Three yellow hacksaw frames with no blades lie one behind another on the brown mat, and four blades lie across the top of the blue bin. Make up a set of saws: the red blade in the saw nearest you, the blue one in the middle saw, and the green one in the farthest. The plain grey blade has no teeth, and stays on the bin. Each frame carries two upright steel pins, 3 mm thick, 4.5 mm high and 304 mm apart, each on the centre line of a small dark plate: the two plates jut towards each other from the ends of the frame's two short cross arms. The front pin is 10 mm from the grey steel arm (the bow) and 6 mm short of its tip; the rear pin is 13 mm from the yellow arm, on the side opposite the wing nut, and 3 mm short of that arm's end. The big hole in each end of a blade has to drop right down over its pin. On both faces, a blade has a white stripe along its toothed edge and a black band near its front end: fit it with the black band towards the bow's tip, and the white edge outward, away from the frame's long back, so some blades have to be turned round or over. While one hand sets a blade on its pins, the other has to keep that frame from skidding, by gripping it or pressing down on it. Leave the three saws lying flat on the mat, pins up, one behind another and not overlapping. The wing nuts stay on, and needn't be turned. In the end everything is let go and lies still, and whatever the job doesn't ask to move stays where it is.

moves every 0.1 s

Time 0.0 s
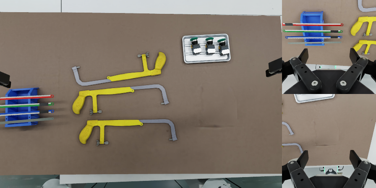C585 R609636274497599489600502494088e605587165 L391646267499599485600502505088e394587158

R492500500500500503500 L498504499500504500500
R484500499500500507500 L496508497501509499500
R470503498500500513500 L492515495501516499500
R460506497501499518500 L488520493502521498500
R455511496501499521460 L484523491502524498460
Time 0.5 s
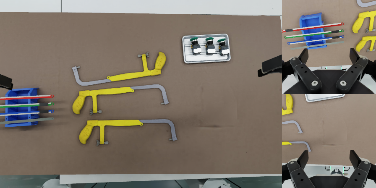C585 R600637274485598489599514494087e605587165 L390650267499599485599500489088e394587158

R454514496501499522460 L482524488503526499460
R455516494502499522460 L481523485504526499460
R456516493503499522464 L482522484504526499460
R469511492503499516479 L485515485504519500472
R469511491503500516489 L485515486504519500481
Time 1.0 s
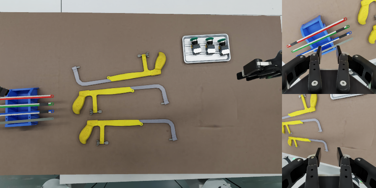C585 R584643274462592488593538495037e605587164 L385659265499599488592496460032e393586154

R465511491503500518500 L485516487504520501493
R471508492503500515500 L487513489503517501500
R468512492503499516500 L486516488503518501500
R464513492503499518500 L485517488503520500500
R468510493503499515500 L487514490503517500500
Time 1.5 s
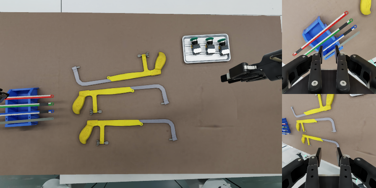C585 R572648273445582488583555495036e605586162 L382665263498599490580495440028e393586150

R466513493503500516500 L486516489503518500500
R463514493503500518500 L486517488504520500500
R468511494503500516500 L488514489504517501500
R467513493503500516500 L488515488504518501500
R463514494503500518500 L488516488504519500500
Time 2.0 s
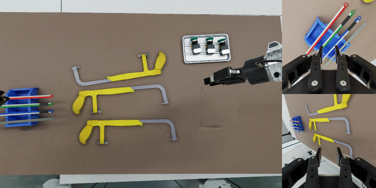C585 R561653272431572488572569496036e604586162 L379671261498600492567495426028e393586148

R467512495503501516500 L489514489503517500500
R465515495503501517500 L489516489503518500500
R462517497503500518500 L489517489503519500500
R465516498503500516500 L491515490504518500500
R463520499502500517500 L490517490504518500500
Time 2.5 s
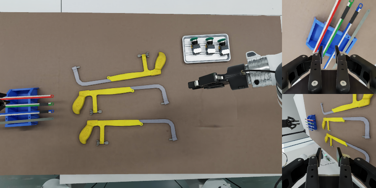C585 R547659269416553488554584497036e603587164 L375679259499600494546495411028e392585146

R461521501502500518500 L490518489504519500500
R463520501502500517500 L491516489504518500500
R462523502502500517500 L491518489503518500500
R460523502502501518500 L491518490503518500500
R462521502502501517500 L491517491503517500500
